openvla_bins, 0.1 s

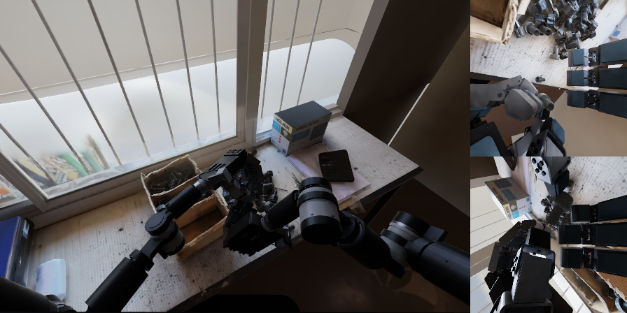R 78 168 711, 16 -62 76, 91 -20 -36, 12, tips -113 -69 128, -102 -102 121, -64 -102 118, -43 -121 112. L 66 113 694, 57 80 21, 24 -41 88, 36, tips -112 67 130, -104 107 130, -80 126 130, -57 145 123. Base. Camera 779, 0 -71 -71

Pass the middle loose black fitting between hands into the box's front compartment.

128 128 128 128 128 128 23 128 128 128 128 128 128 128 128 128 128 128 128 128 130 129 128 125 125 77 128 128 128 128 128 128 128 128 128 128 128 128 128 128 128
